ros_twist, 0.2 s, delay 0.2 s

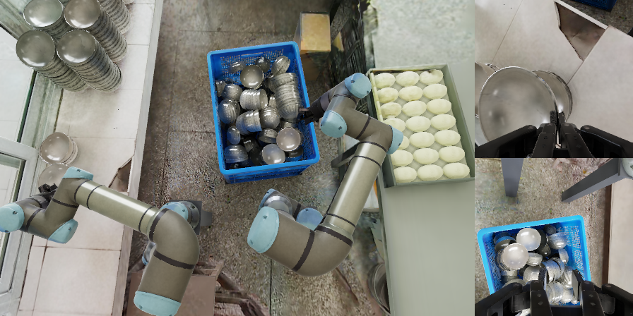R 400 -230 317, 0 34 -94, 0 94 34, 36. L 55 694 304, 28 19 -94, -77 -54 -34, 4. Camera -6 -14 1343, 23 3 -97, 5 -100 -2

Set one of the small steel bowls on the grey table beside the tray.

right_twist: {linear: {x: 0.000, y: 0.000, z: 0.000}, angular: {x: 0.00, y: 0.00, z: 0.00}}
right_gripper: {position: 0.036}
left_twist: {linear: {x: 0.020, y: -0.041, z: 0.011}, angular: {x: 0.00, y: 0.00, z: 0.00}}
left_gripper: {position: 0.000}
